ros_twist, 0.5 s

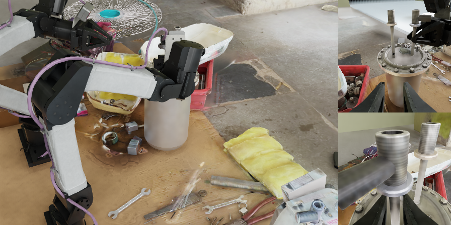R 359 37 302, 23 97 -13, 97 -24 -7, 17. L 241 182 321, 81 -56 -18, -57 -82 0, 20. Camera -86 -905 859, 35 74 -58, 90 -44 0

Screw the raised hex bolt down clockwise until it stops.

right_twist: {linear: {x: 0.000, y: 0.001, z: -0.002}, angular: {x: 0.00, y: 0.01, z: 0.00}}
right_gripper: {position: 0.000}
left_twist: {linear: {x: 0.000, y: 0.000, z: 0.000}, angular: {x: 0.00, y: 0.00, z: 0.00}}
left_gripper: {position: 0.019}
